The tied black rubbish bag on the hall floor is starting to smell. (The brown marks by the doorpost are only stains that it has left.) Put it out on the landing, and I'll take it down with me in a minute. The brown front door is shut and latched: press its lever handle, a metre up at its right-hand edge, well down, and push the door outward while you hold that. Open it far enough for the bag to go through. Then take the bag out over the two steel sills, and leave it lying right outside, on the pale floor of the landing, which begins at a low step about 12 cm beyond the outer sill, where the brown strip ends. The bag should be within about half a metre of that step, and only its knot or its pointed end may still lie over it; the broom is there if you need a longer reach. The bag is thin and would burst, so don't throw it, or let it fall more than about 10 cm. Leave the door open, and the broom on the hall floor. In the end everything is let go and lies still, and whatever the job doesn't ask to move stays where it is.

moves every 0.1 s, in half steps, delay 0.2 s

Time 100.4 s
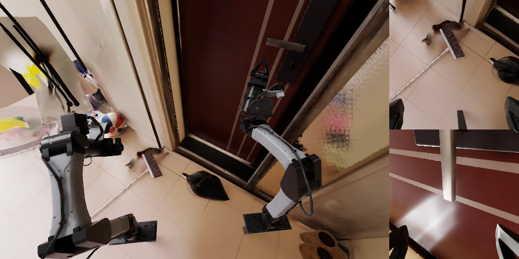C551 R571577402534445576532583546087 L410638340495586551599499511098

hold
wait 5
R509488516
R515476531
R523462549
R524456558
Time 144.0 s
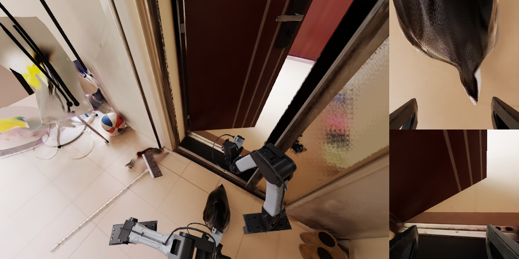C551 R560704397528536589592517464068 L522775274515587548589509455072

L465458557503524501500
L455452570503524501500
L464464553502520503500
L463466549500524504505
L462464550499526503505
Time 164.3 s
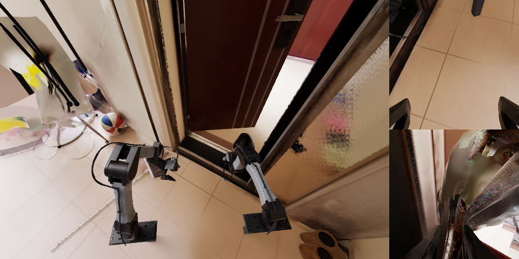C551 R594795413549558565524419554023 L474722347571568482477499403085

R529456603525506504490
R536458604525506504490
R539464600524506505490
R532460592524506505490
R529468580521504504490
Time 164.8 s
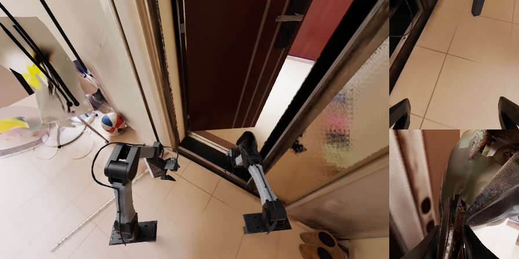C551 R602798423552558562528419552023 L474722347571568482477499403085

R524478569521502504490
R516480560519500505490
R512484549516498504490
R508488542516498504490
R507492537515496505490
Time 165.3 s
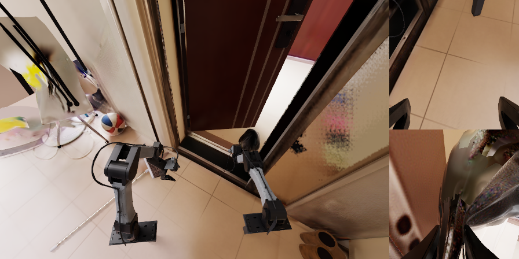C551 R607800431555556562530418548023 L474722347571568482477499403085

R504494532514496504490
R503488530512496505490
R503494526510494506490
R502498524509494504490
R501504522509494504490
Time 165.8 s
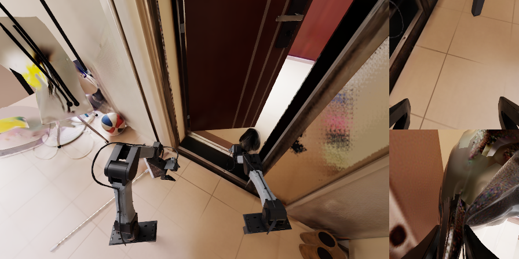C551 R609801434556555562531417546023 L474722347571568482477499403085

R500504521509494504490
R500504516508494507537
R498502513508494507537
R495502512507494508528
R493492520508492507500
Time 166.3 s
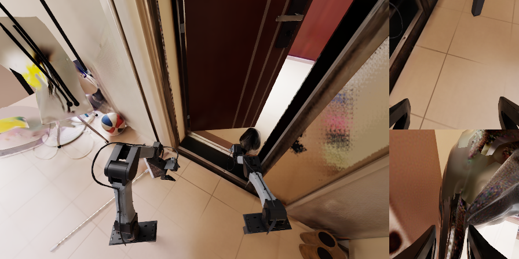C551 R610802435557553563530416545045 L474722347571568482477499403085

R492486526511492507500
R490484527511492507500
R492484523510494506500
R494488517507496505500
R496490514504496502500
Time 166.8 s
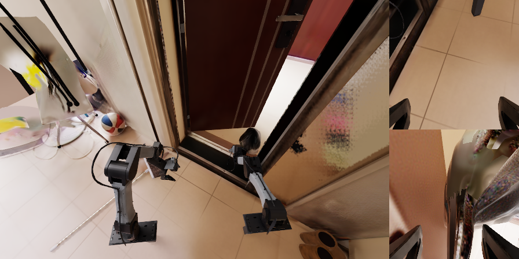C551 R610804435555554564530416545059 L474722347571568482477499403085

R498492508
R500496504
hold
hold
hold
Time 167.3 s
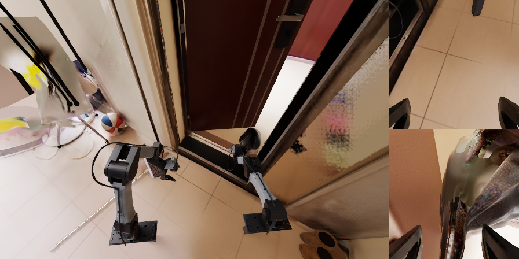C551 R609803437553554566531416544059 L474722347571568482477499403085

R492492491
R485486481
R485486481
R485464497
R479458500
R476458502
R475456505
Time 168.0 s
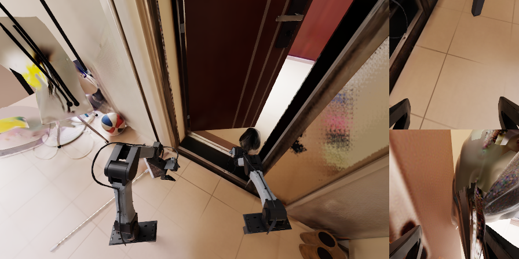C551 R609805430553555565531417546060 L474722347571568482477499403085

R479458512507502500500
R482458513507504500500
R483456510507504500500
R480454509506504499500
R481452511506502499500
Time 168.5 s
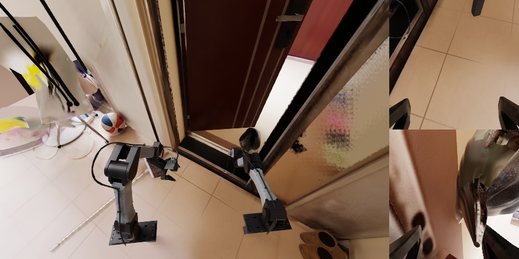C551 R607804427552556564531417546060 L474722347571568482477499403085

R484454516509502500500
R488458519509502500500
R490462519506502499500
R490462519506502499500
R490462519506502499500
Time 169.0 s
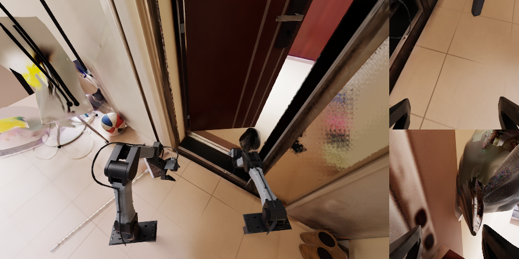C551 R606803426552555565531417546060 L474722347571568482477499403085

R492464518506502499500
R492466518506502499500
R495478512
R499492503
R501504495
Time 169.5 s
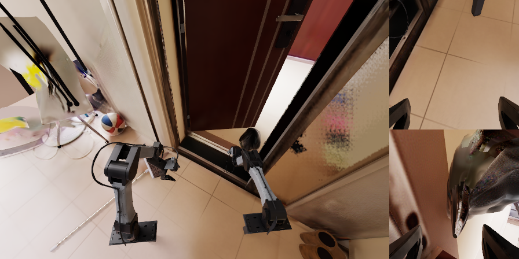C551 R605798429553553566531415543060 L474722347571568482477499403085

R500508493
R500504496
R501504497
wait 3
R499506505497500499490
R498508513496498498490
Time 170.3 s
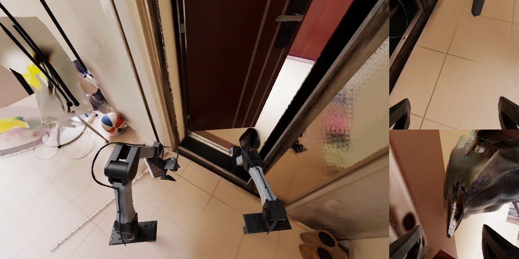C551 R605798429554553566531415543060 L474722347571568482477499403085

R497508515498498497485
R497512511498498497489
R500528491494498497460
R500534484494498497460
R504528486495498496481
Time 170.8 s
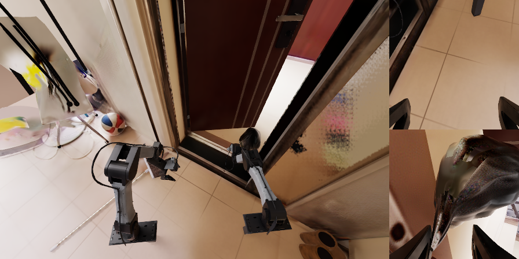C551 R604795433553552566531415542030 L474722347571568482477499403085

R503526489496498498490
R503526489496498498491
R503526489496498498491
R508514498
R511502507
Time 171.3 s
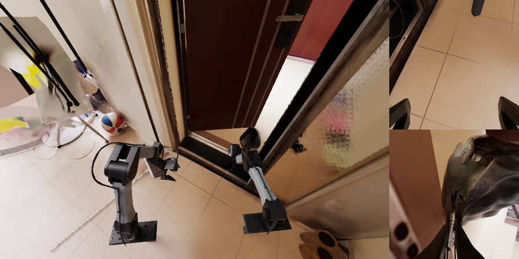C551 R604796433554552566530415542009 L474722347571568482477499403085

R516490521
R518480531499500498491
R522474538
R527468542
R529462548502502503492
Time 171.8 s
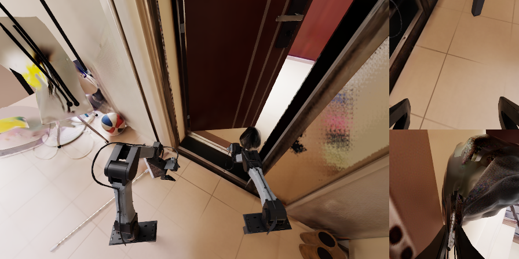C551 R605796435554553565528415545009 L474722347571568482477499403085

R531458554
R527462547505502504492
R523468535506502503492
R519470529505502501492
R516470528505502501492
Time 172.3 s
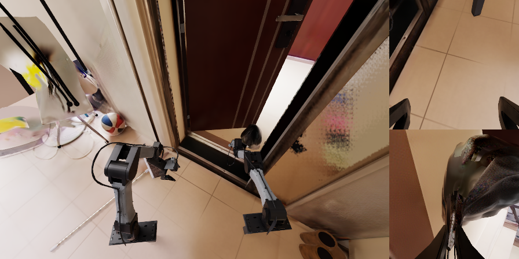C551 R608792442553556564530417548009 L474722347571568482477499403085

R517470525505504501492
R515474522507502500492
R514476517507502500492
R513476515507502500492
R513476515507504500492
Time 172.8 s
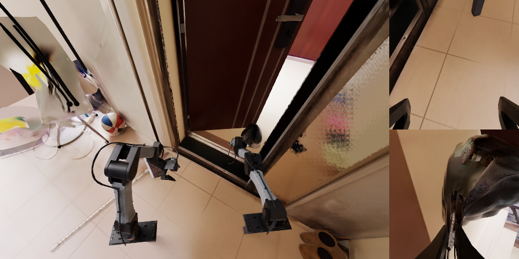C551 R609791444553557563530418549009 L474722347571568482477499403085

R513478515507504500492
R513476515507504500492
R512478514507502500492
R509480511506502499492
R508480509506502499492
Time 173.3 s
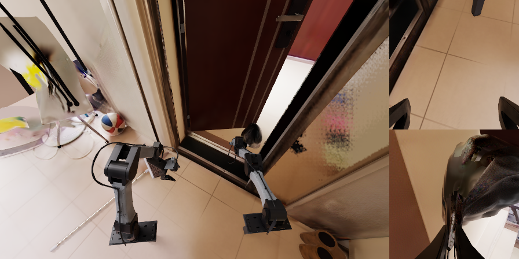C551 R609791445552557563531418549009 L474722347571568482477499403085

R504482507
R501484506
R502480508
R503478510
R500480509
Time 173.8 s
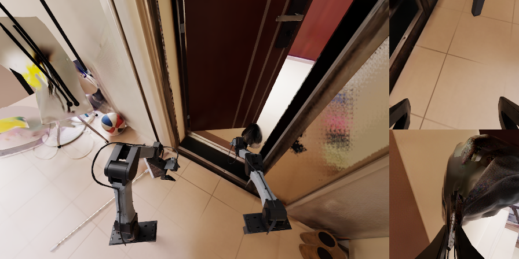C551 R610791445552556564531418547009 L474722347571568482477499403085

R501478511
R500478512
R500478512
R500478512
R500482512
